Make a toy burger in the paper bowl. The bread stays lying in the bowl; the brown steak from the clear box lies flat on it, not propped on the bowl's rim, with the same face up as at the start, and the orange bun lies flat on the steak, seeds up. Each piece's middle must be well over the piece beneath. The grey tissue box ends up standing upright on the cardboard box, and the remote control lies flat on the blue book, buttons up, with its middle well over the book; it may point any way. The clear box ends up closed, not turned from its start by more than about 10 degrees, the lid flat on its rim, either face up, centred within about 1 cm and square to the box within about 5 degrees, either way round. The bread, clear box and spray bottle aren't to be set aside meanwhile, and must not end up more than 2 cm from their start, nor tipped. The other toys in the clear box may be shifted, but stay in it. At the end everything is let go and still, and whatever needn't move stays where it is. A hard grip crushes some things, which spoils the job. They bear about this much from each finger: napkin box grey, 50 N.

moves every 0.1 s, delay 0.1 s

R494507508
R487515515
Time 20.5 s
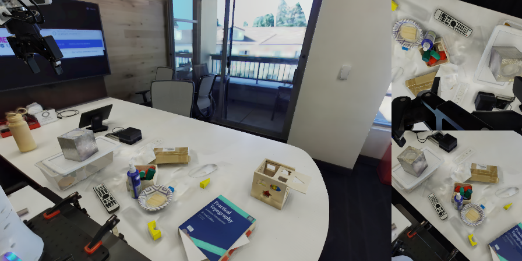C525 R388526403505598519404499529088e368471272

R480523524500500500493
R474529531500501500493
R472531534500502500495
R478523526
R478522526500501501495
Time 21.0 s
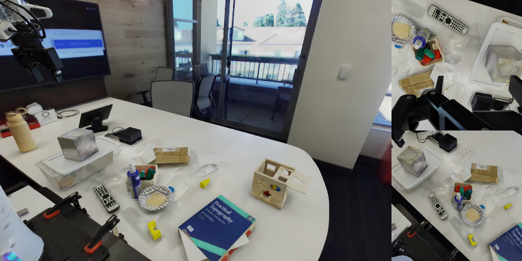C525 R380535411506598519404501529081e368467278

R477522528501501501495
R473524532501502501495
R477520527
R476521528500502501495
R475521531500501502495
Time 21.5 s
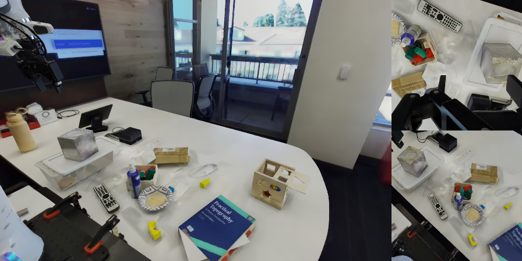C525 R373544419507598519404501529075e369462288

R473523535
R478518530
R478520532500502501495
R477521534500502501495
R475523537
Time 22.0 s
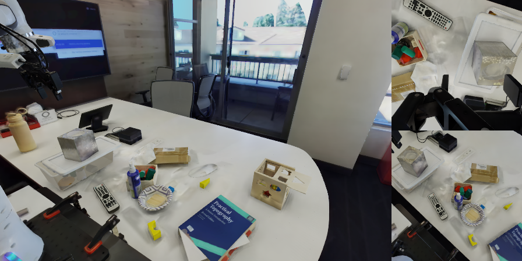C525 R366552427505598519404500529068e370458298

R480518531
R480520532500502500495
R479521535500502500495
R476524538
R480519532
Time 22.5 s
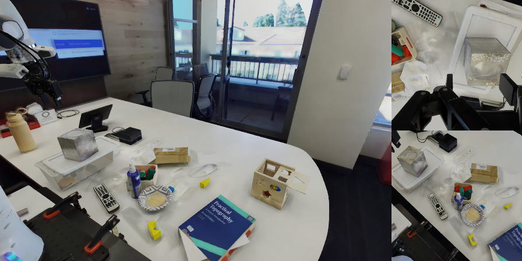C525 R358560436506598519404500530061e372455312

R478520533500501501495
R477521535501501501495
R474524538
R477520532
R476522533500502502495
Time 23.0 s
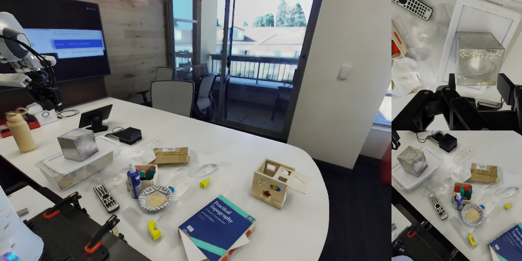C525 R350570446508598520404502530055e378455331

R476523535500502502495
R473525539
R476521533500501503500
R475525532500501503500
R477528532
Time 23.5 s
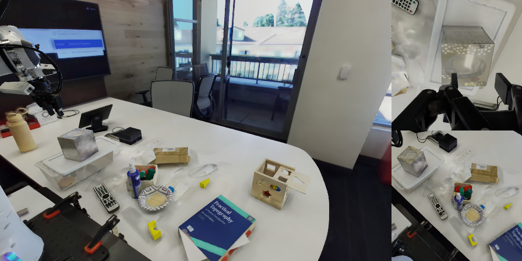C525 R343579455507598520405501530050e386459349

R477532534
R481526528
R485527526500502501494
R490526524500502501494
R493524522
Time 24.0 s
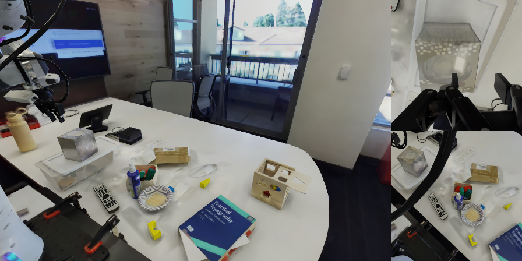C525 R337590462506598519405500530044e389466364

R494521520
R494518518
R495510515
R496508513
R498506512
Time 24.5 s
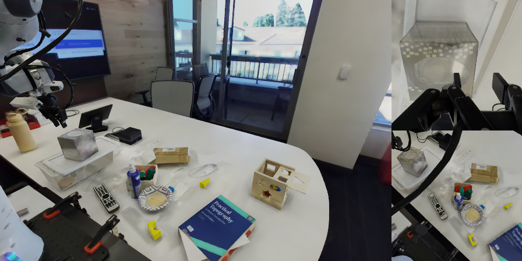C525 R335597466506598518405500531044e390471371

R499506511
R499507511
R499508511
R499508511
R499506510
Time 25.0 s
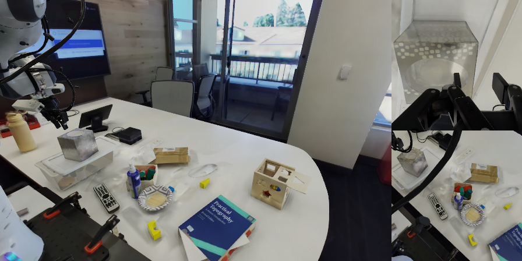C525 R335599467506598518405500531044e389473373

R499503509
R499500509
R499498508
R499498508
R499498506
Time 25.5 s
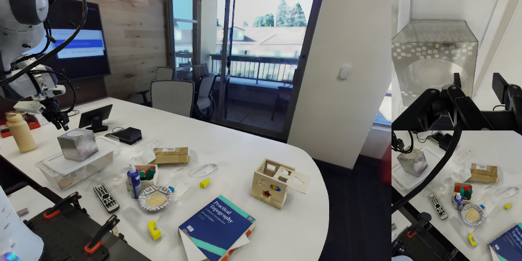C525 R335601468506598519405500531044e389474374

R499499504
R500500502
hold
hold
hold
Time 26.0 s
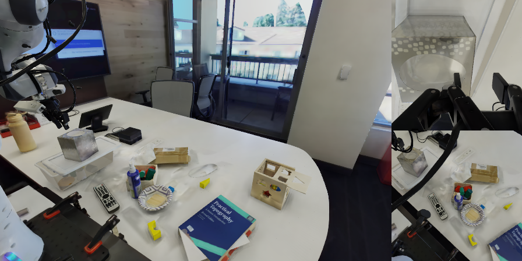C525 R335601469506598520405500532044e389475375

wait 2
R500510502
R501521504
R501531506
R501537507
R500534507
R499528507
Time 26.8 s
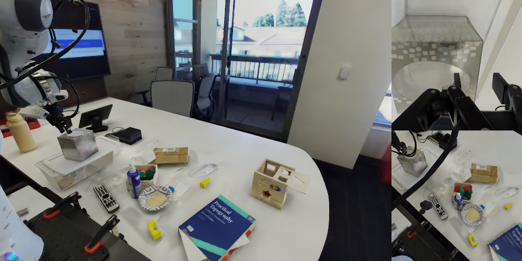C525 R336608470507598520405500531044e388478378

R498516506500501500460
R498507505500501500460
R498500504500501500460
R499498503500501500467
R500498501500500499477
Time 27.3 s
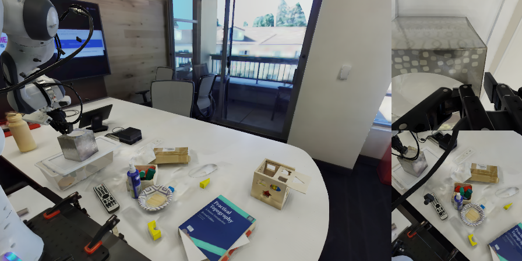C525 R336614472506598520405499532014e388482382

R501499500500500499486
R501499499500500499492
R501500498500500499493
R501500498500500499494
R501500498500500499494
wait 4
R501488498
R501475498499499499495
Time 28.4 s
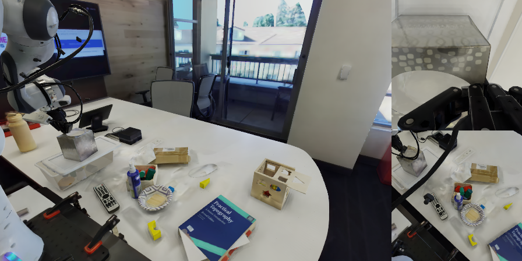C525 R336614472506598520405499532006e388481381

R507455500498497500495
R512438499497495500495
R530446500496494499495
R544459501496494498496
R552476500496494498496
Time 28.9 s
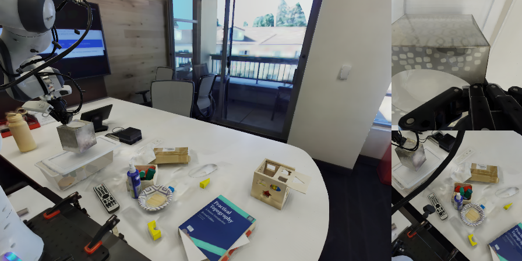C525 R340599477504598520404498528004e391477377

R541489494495495499496
R540496493495495499496
R539497493495494499496
R542498496495494500496
R534497495496495500496
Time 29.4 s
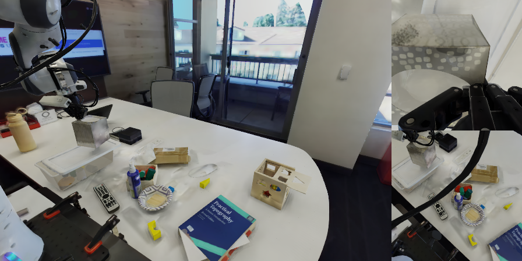C525 R356598480505598518403500524004e397476375

R536498496496495500496
R536499498496495501496
R540501500495494501496
R532501499496495501496
R534501502496495501496
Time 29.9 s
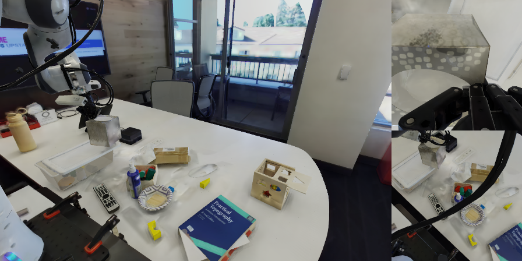C525 R372599482505599517402501519004e403476374

R535501505496495502496
R539501507496495502496
R532500506496496502496
R534501506496496501496
R536501507496495501496
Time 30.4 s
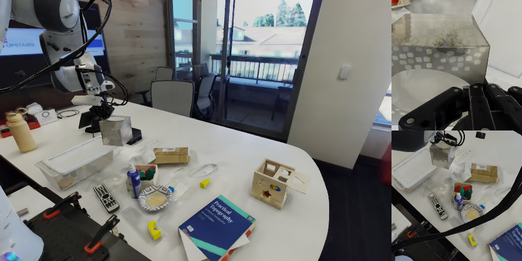C525 R385601485504599515401501516004e408478375

R540501508495494501496
R533500507496495502496
R535501507496496502496
R536501508496495502496
R541501509496495502496
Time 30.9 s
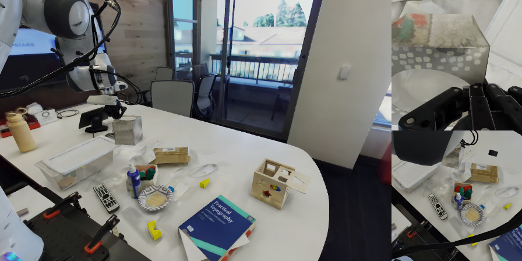C525 R399602488503599514401502512004e414482376

R532500507496495502496
R534501508496495502496
R535501508496495502496
R540501510496495502496
R532500508496496503496
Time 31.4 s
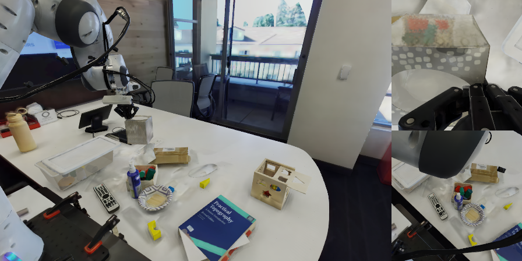C525 R414603491503599511400503507004e419486377

R534500509496496503496
R535501510497495503496
R540501511497494503496
R531500509497495503496
R532504509497495503496
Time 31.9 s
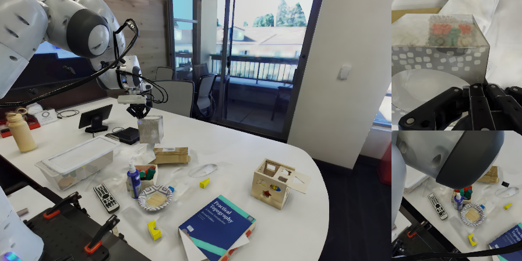C525 R429605495503599510400503503004e423492379

R533508510496495503496
R537511511496495503496
R528508509497496504496
R523517509498496504496
R518526508498496504496
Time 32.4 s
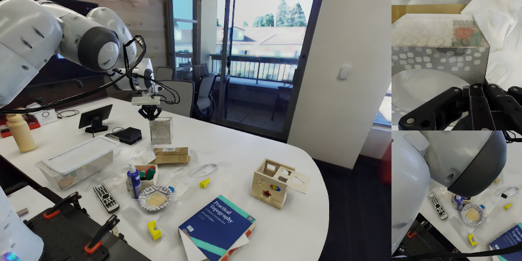C525 R441609498503600508400503500004e427500382

R512522505498497503496
R507525504498498503496
R502524504499498502496
R499522504
R499517504
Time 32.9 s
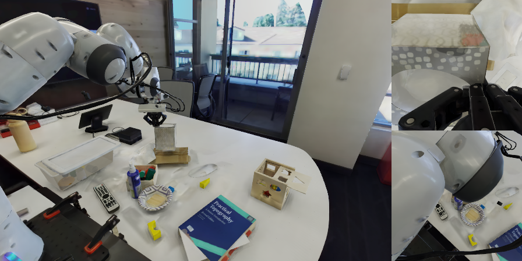C525 R444620498501600505400501499004e428508385

R500514505
R502511506
R502509505
R502507505
R502504505
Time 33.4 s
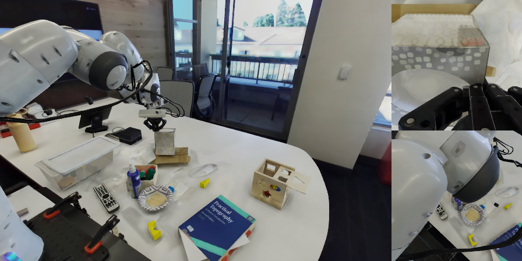C525 R444626498500600505400500499004e428511386

R502504505
R502504505
R502505505
R502504505
R503503504
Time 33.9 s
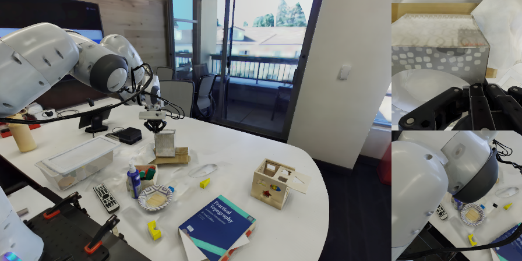C525 R444628498500600505400500499004e428513387

R503503504
R503502503
R502502503
R502502502
R501501502
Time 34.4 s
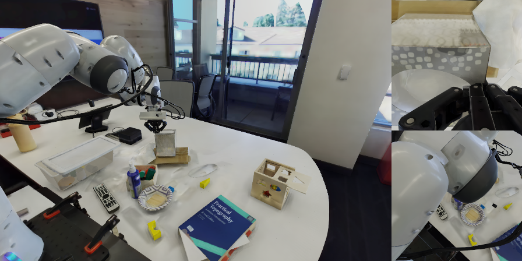C525 R444629499501600506400501497004e428514387

hold
hold
hold
hold
R498500499
R498500499
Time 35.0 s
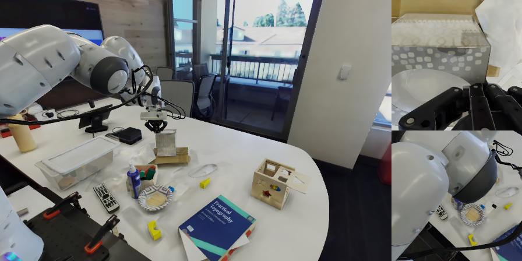C525 R445629499500600506400501497004e428514387

R498500499
R498500499
R498500499
R498500499
R498500499
R498500499
R498500499
R498500499
R498500499
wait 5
R500500499499500500531
R500500499499500500531
